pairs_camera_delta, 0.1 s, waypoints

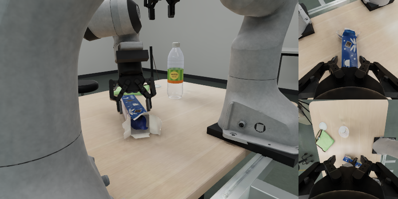R 40 -280 721, 4 95 30, 66 20 -73, 85. L -43 30 638, 13 98 -18, -97 9 -23, 76. Camera 256, -1 -96 -29

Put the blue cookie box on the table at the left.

L: position x=-1 y=+3 z=-4 rotation rx=+0.8 ry=-1.0 rz=+0.5 grip=+1
